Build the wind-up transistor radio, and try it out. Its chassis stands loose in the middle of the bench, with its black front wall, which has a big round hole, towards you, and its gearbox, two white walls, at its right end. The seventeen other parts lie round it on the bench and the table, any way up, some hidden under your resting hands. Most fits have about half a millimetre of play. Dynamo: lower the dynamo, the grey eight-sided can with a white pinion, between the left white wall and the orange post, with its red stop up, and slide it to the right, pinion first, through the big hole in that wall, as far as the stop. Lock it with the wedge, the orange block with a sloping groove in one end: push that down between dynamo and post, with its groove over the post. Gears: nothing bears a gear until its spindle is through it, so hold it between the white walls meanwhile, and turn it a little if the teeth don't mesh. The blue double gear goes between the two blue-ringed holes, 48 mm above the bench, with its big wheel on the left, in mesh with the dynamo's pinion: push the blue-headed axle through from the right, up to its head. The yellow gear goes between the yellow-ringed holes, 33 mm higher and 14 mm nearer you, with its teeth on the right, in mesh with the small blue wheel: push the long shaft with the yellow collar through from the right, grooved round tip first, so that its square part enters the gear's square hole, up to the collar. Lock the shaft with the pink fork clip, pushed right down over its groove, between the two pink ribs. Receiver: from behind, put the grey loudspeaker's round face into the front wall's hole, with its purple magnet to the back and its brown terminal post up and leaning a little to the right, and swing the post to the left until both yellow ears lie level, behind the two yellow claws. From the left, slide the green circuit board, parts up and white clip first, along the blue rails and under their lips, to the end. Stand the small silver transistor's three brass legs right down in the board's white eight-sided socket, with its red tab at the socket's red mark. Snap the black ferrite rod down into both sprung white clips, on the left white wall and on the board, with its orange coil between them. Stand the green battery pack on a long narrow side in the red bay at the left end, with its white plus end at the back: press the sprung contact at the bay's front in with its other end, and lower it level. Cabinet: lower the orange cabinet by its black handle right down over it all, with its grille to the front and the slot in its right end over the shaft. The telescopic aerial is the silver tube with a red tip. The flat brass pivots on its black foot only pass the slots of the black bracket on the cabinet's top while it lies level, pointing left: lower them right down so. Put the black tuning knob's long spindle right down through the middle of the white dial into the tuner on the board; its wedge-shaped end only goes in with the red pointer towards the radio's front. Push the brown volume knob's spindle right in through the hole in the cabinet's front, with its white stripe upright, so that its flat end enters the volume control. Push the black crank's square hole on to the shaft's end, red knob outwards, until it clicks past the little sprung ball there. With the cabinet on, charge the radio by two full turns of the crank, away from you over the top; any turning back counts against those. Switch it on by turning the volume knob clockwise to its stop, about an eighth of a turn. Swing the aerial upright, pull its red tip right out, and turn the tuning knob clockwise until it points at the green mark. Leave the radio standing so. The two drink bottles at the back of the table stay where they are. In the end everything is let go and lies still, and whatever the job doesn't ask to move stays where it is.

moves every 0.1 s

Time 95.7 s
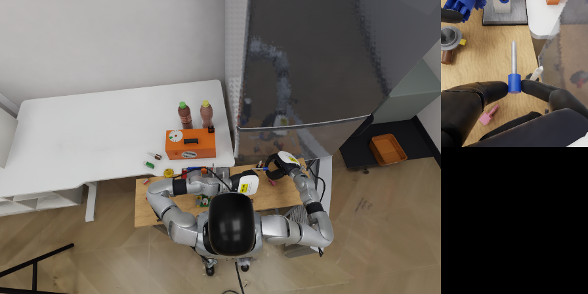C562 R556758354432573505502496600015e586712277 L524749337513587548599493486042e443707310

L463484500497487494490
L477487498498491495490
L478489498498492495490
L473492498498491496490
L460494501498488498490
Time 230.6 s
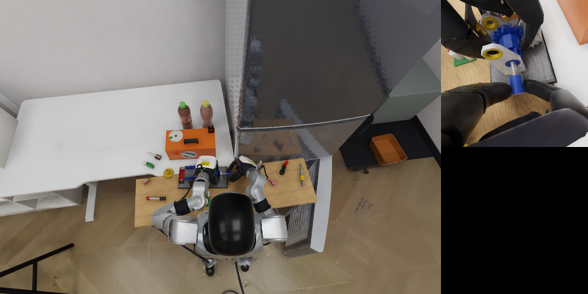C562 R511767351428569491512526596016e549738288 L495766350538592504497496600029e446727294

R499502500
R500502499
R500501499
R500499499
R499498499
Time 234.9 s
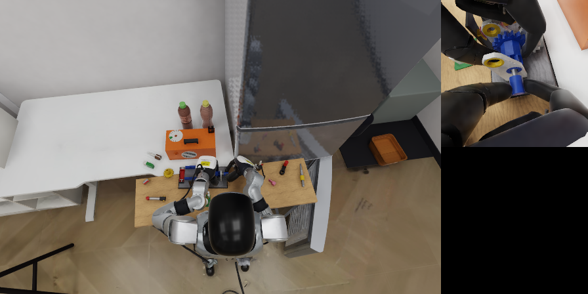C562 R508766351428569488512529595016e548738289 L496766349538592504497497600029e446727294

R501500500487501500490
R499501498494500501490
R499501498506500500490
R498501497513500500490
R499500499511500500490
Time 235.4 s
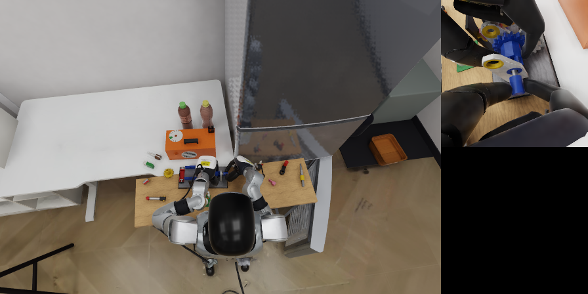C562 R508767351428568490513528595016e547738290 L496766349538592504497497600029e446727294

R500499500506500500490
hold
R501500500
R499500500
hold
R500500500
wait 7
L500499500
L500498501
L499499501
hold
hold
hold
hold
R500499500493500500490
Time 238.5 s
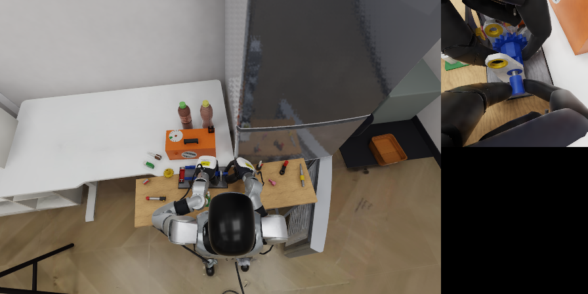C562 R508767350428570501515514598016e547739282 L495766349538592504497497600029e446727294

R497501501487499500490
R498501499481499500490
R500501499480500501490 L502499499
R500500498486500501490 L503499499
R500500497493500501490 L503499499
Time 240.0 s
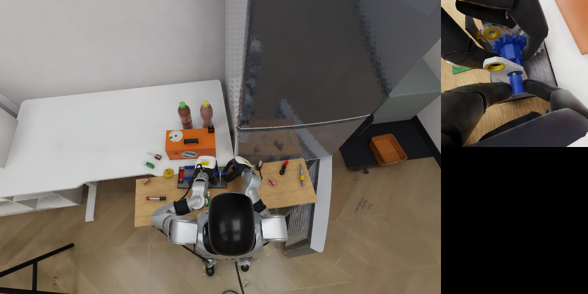C562 R506766350429570493514524596016e546739288 L495766349538592504496498600029e446727294

R500500500500500500490 L502499500
L502499500
L502499500
L502499501
L502499500
L502499500
L502499500
L502499500
L502499500
L502499500
L502499500
L502499500
L502500501
L502501501
L502501501
L502501500
L502501500
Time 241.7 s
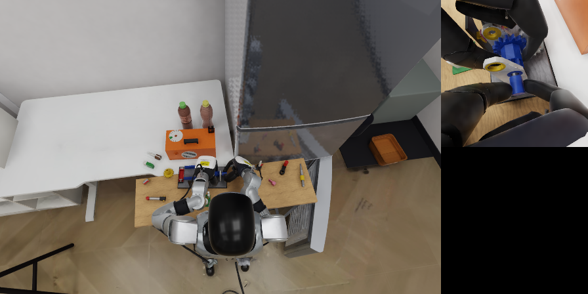C562 R506766351428569493514524596016e546739288 L495766349538592504497497600029e446727294

L502501500
L502501500
L502501500
hold
L502501500
R501500500493500500490 L502501500
R501499500485500500490 L502501500
R500500498487500501490
R499500498493501501490
R498499498505500501490
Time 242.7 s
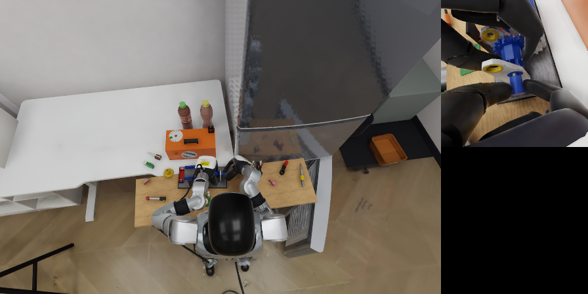C562 R506766351428568485514534593016e546737293 L495766349538592504497497600029e446727294

R497500498513500500490
R496499498519499500490
R495499499520499500490
R495499500513498500490
R494499500506498500490
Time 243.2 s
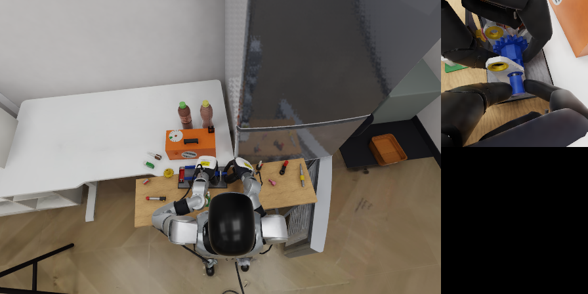C562 R506767350429570501515514598016e546739283 L495766349538592504497497600029e446727294

R495501500494499500490
R496501501487499500490
R497501500481499500490
R499501499480500501490
R500501498486501501490 L502501499
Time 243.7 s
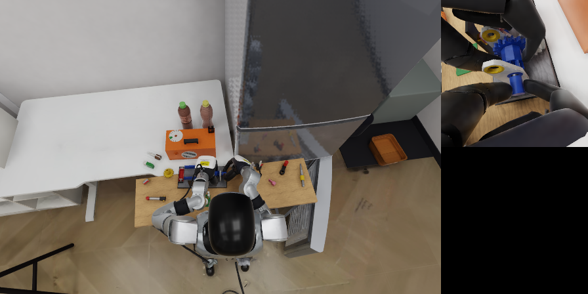C562 R506766351429569487514532594016e545738292 L495766350538592504496497600029e446727294

R500500498493501501490 L502501499
R499500498504501501490 L502501499
R498500498512500501490 L502501499
R497499499511499501490
R497500499506499500490
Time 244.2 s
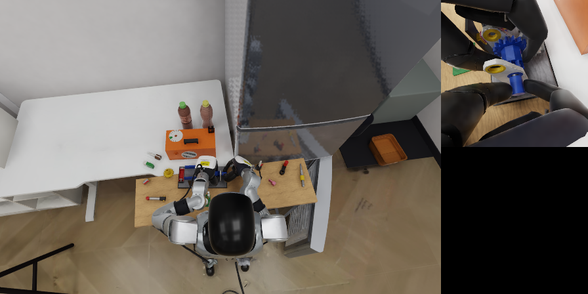C562 R506766351428569493515525596016e545739288 L495766349538592504497497600029e446727294

R496500499
R496500499
R500500500
hold
hold
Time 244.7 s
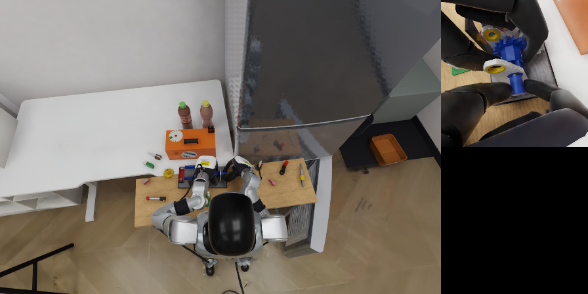C562 R506766351429570493515524596016e545739288 L495766349538592504497497600029e446727294

hold
hold
hold
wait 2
R500500500493500500490
R500500500485500500490
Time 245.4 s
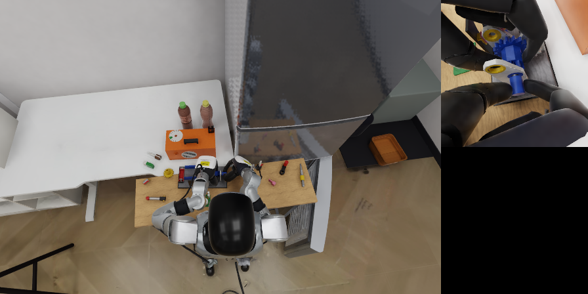C562 R506766351429569490514528595016e545738289 L495766349538592504497497600029e446727294

R500500499487501500490
R500500498493501500490
R499500498506501501490
R497500498513501501490
R496499498519500501490
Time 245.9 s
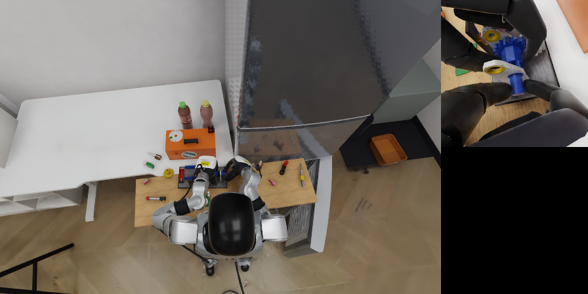C562 R506766351429569492514526595016e545738290 L495766349538592504497497600029e446727294

R495499498519499500490
R495499499513499500490
R495500500506499500490
R496501500494499500490
R497501500486499500490
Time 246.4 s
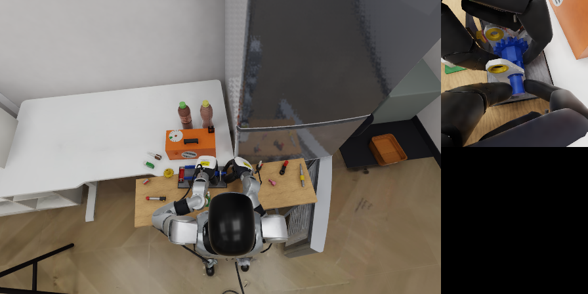C562 R505766351429570498514517598016e545739284 L495766350538592504496497600029e446727294

R499502499480500500490
R501501499480501501490 L502500499
R501501498493501501490 L502501499
R500501497507501501490 L502501499
R499500498510501501490 L502500499
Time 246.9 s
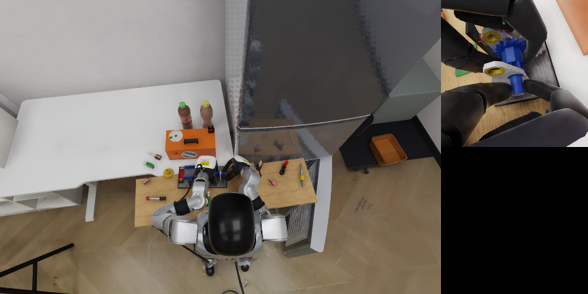C562 R505766351429569491514527595016e545738291 L495766350538592504497497600029e446727294

R498500498505500500490
R497500498
R497500498
R500500500
hold
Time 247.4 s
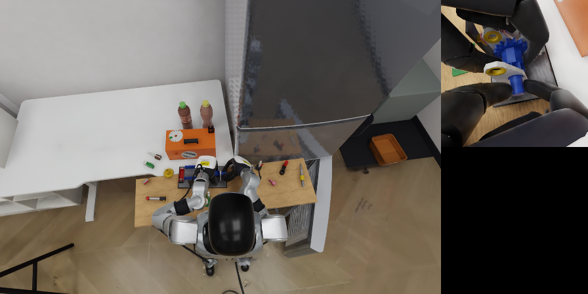C562 R505766351429570493514524596016e545739289 L495766350538592504497497600029e446727294

hold
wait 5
R500500500501500500533 L499501500499500500535
R500500500501500500533 L497502500499500500535
R500500500500500500521 L497502500499500500526
R502500501500501500507 L490502504500496501507
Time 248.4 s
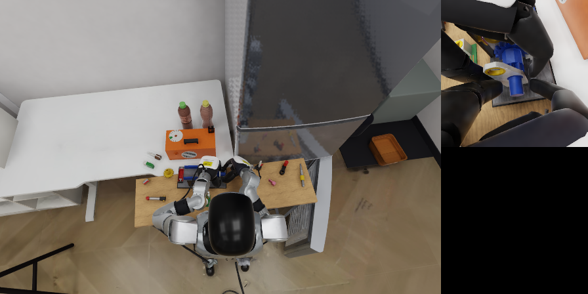C562 R504766350428569491512525596036e545739289 L498765349540592502502497600049e447727294

R502501500500502500505 L486498505500494501505
R502500501 L486494504499494502505
R502500501 L486490504499495502505
R502500501 L486488505500495502505
R502501501 L487487506501495501500
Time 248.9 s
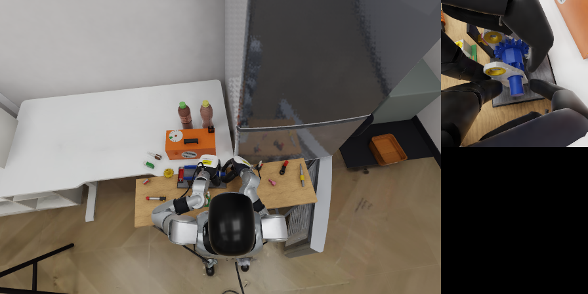C562 R505766350428569492513525596037e545739288 L498762348540592501502498600049e446726296

R502501500 L488487506501495501500
R502501500 L487487506501495501500
R502501500 L486487505500494501500
R507499501 L485486505500493501500
R512497501 L485484505501493500500
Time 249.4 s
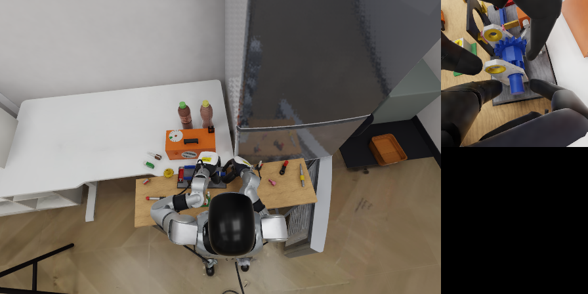C562 R505766350429569492513525596037e545739288 L498754349540592503501496600049e445723299

R514496500 L483479506501492498500
R516495501 L482474507502492496500
R515495501 L474471513504489492500e488498488
R515495501 L466470518507486488500e485504475
R511497501 L468477518506487490500
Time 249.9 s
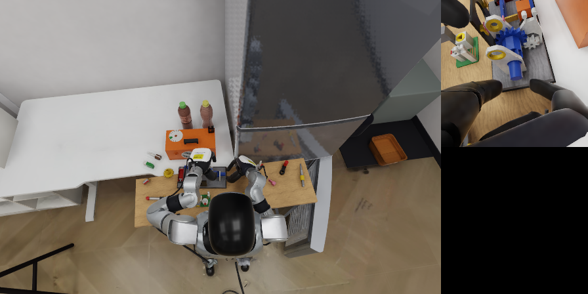C562 R511765350428569492513525596037e549738288 L492744351549587510493492599050e442722295

R512497500500502500500 L462484515508487492500
R514497500500503499500 L456493512508486492500
R514496499500503499500 L454497510507487493500
R522497497501508498500 L455493509509488495500
R529497492501511498500 L452494504509488497500
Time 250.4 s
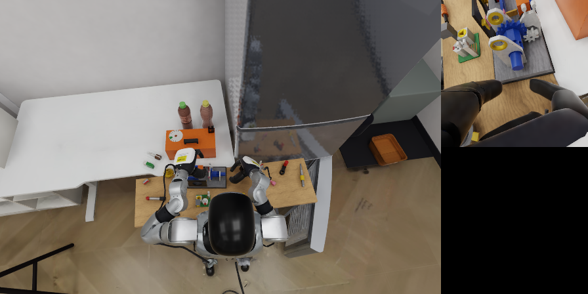C562 R516764349429570495517525595037e551738285 L479742353556578526478484596050e438724278

R535496490502514498500 L447497499508487497500
R539494489502515497500 L447494497508488498500
R541494486502516497500 L448492495509489498500e505495457
R543494485503517497500 L448493493508489499500e508494460
R530495491502512498500 L461496496505492500500
